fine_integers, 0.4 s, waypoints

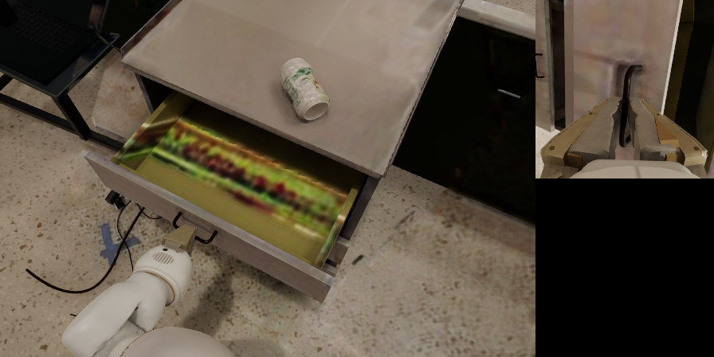R 468 41 618, 87 15 -46, 46 8 89, 3. Camera 279 -222 1330, 45 23 -86, 45 -89 0
46834,4098,61771,14389,17070,10360,344

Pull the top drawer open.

46333,4065,61967,14321,17083,10378,4383
